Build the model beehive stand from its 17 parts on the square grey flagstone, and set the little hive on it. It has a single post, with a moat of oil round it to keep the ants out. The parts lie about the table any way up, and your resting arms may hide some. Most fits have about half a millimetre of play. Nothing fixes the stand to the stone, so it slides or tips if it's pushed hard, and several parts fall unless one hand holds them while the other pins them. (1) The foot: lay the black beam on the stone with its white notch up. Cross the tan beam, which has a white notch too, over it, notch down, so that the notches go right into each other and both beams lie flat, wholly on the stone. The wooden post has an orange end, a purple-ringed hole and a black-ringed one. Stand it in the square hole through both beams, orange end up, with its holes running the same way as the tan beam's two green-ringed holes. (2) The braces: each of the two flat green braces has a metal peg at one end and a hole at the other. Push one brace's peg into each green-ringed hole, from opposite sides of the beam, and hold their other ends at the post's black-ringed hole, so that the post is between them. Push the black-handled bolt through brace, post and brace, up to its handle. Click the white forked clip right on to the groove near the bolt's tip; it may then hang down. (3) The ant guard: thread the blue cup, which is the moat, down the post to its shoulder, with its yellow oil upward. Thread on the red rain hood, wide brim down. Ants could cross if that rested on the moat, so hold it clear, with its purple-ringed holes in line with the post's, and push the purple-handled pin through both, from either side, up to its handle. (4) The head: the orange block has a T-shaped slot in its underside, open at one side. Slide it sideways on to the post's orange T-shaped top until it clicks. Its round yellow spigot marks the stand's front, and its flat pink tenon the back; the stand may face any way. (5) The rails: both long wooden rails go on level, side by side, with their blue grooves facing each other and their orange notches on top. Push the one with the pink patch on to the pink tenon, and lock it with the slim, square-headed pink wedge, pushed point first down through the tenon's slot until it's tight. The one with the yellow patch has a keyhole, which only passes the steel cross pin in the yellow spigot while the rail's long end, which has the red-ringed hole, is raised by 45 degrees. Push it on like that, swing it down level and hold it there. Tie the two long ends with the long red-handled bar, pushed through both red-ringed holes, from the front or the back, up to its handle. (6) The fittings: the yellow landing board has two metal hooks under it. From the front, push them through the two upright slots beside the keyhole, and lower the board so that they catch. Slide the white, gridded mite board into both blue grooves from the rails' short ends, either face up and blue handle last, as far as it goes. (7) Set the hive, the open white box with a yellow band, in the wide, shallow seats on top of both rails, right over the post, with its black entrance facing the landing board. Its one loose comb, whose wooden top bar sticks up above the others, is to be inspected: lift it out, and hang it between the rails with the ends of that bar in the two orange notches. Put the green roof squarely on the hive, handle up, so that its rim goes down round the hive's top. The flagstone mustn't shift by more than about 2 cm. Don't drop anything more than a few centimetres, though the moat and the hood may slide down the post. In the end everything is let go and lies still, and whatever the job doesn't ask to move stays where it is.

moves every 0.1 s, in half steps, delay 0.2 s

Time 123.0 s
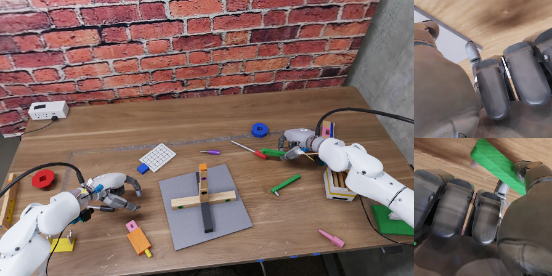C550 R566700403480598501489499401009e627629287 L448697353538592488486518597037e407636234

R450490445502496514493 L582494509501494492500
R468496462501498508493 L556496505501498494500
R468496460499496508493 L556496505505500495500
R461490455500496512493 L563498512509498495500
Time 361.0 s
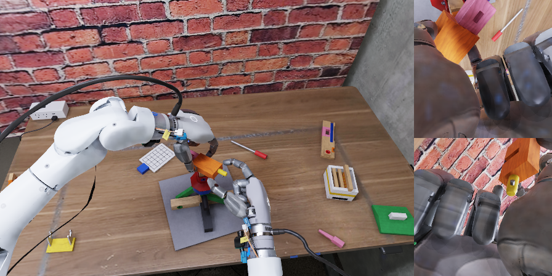C550 R509650349420515558441500419055e595659225 L496649357491599506560500580041e407614275

R488500510
R488500510
R493500505500500500460
R496500501500500500460
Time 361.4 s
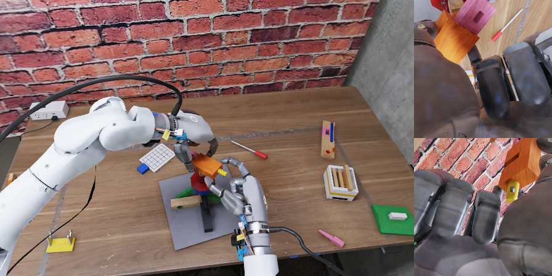C550 R507650350420515558441500419055e593660226 L496649357491599506560500580041e407614275

R498500502500500500461
R498500502500500500461
R498500500500500500461
hold
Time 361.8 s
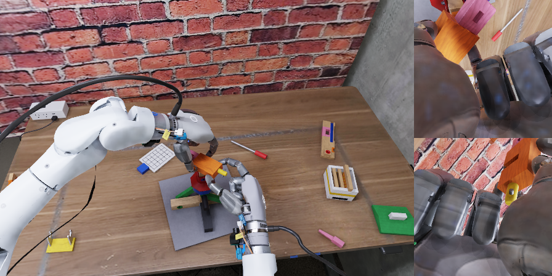C550 R507650350420515558441500419041e592660227 L496649357491599506560500580041e407614275

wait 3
L500500500500500500518
L500500500500500500518
L500500500500500500516
hold
R502496502
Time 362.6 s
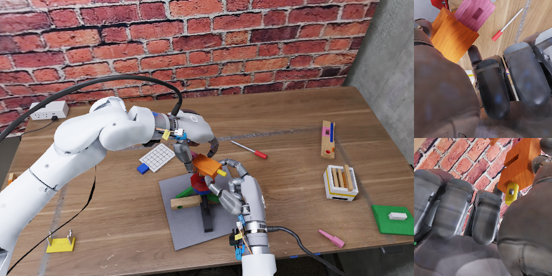C550 R506651350420515558441499419041e592660227 L496649357491599506560500580052e407614275

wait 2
L502482498
L503462496
L504446499
L504444501
